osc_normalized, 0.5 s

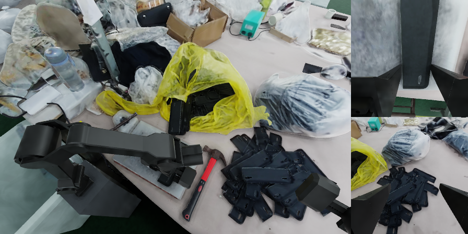R 350 -306 290, 77 1 -63, 2 -100 0, 86. L 220 62 40, 4 0 -100, 12 -99 1, 49. Camera 106 -46 681, 43 30 -85, 57 -82 0

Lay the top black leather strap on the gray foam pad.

[0.000, 0.000, 0.000, 0.000, 0.000, 0.000, -1.00, 0.001, -0.002, -0.012, -0.008, 0.002, 0.005, -0.39]
